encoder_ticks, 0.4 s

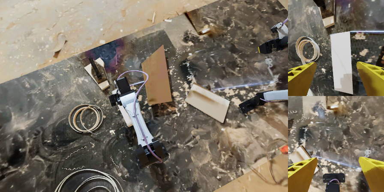R joints -13 77 97 -84 -5 -10, 272 -444 308, 44 0 -90, -2 -100 -1, 94. L joints -2 94 83 -57 -14 5, 377 424 184, 36 22 -91, -3 -97 -24, 94. Camera 114 395 1023, 25 -11 -96, -42 -91 0
1904,2928,3150,1092,1985,1932,94,2021,3116,2988,1395,1894,2102,94

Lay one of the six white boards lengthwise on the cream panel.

1904,2928,3150,1092,1985,1932,94,2100,3054,2934,1353,2060,2084,94
